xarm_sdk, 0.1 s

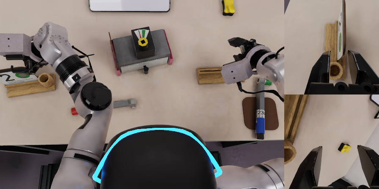R 365 -260 105, 66 22 -71, 58 45 68, 48. L 329 323 112, -12 69 -71, 99 14 -3, 24. Camera 62 15 671, 30 -1 -95, -4 -100 0
right.set_servo_cartesian([365.4, -260.2, 105.0, 136.4, 9.9, 118.9])
right.set_gripper_position(472)
left.set_servo_cartesian([329.1, 323.5, 112.1, -177.8, -44.7, 96.4])
left.set_gripper_position(237)

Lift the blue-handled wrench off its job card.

right.set_servo_cartesian([359.0, -279.2, 96.8, 145.6, 23.5, 134.1])
right.set_gripper_position(474)
left.set_servo_cartesian([329.5, 323.3, 113.0, -177.9, -44.7, 96.5])
left.set_gripper_position(252)
